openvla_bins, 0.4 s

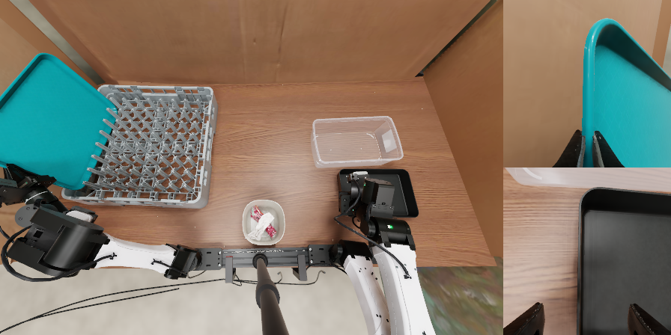R 337 95 688, 16 -20 97, 98 -6 -17, 53. L -678 2 562, -63 -77 -8, 77 -63 7, 7. Camera 790, -1 -33 -95

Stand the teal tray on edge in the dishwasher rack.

128 128 128 128 128 128 142 127 137 137 126 138 125 0
